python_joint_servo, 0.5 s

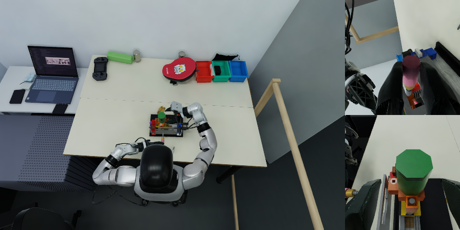R joints -65 -40 33 22 32 30 77, 336 -14 201, -3 88 -47, 100 3 -2, 66. L joints -5 53 -20 -32 51 -40 -16, 203 8 130, 28 -92 -27, 12 31 -94, 17. Camera -155 -40 1126, 48 0 -88, 3 -100 2
right.servo_j([-1.134, -0.690, 0.578, 0.390, 0.562, 0.532, 1.349])
right.gripper.move(0.066)
left.servo_j([-0.084, 0.924, -0.352, -0.555, 0.882, -0.701, -0.282])
left.gripper.move(0.017)

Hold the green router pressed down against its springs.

right.servo_j([-1.167, -0.705, 0.651, 0.418, 0.601, 0.476, 1.325])
left.servo_j([-0.156, 0.913, -0.396, -0.458, 0.756, -0.701, -0.316])
left.gripper.move(0.000)
